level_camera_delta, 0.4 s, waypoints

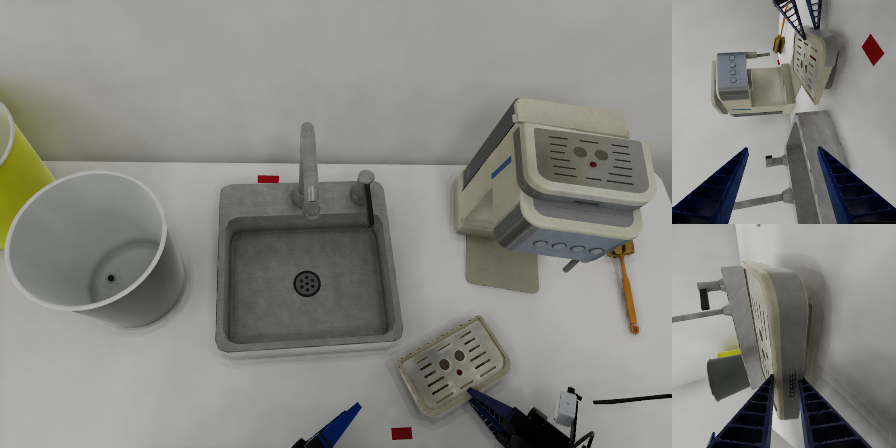R 303 792 52, -61 36 71, 18 93 -33, 25. L 81 704 20, 76 18 63, -14 98 -11, 71. Camera 827, 8 91 42, 100 -9 0

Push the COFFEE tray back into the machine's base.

R537482511509516504475 L500500500500500500501
